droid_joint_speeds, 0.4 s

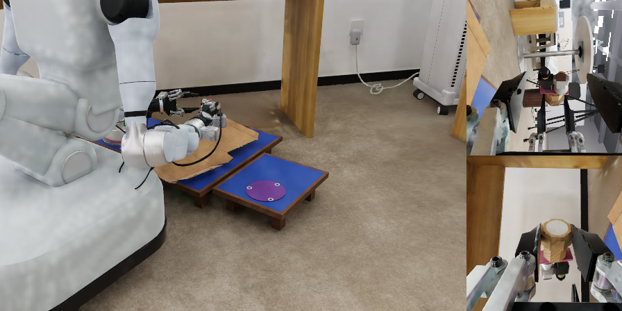R joints -72 74 5 89 101 9 -25, 498 -92 306, 96 27 2, 2 0 -100, 28. L joints 62 -66 1 -85 -101 9 25, 489 -1 307, 75 -66 1, -6 -5 100, 58. Camera -823 -1100 959, 73 51 -46, 58 -82 0

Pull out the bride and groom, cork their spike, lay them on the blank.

[0.01, -0.15, -0.07, 0.09, 0.03, 0.01, 0.14, 0.84, 0.06, 0.34, -0.09, -0.15, 0.05, 0.10, -0.02, 0.41]
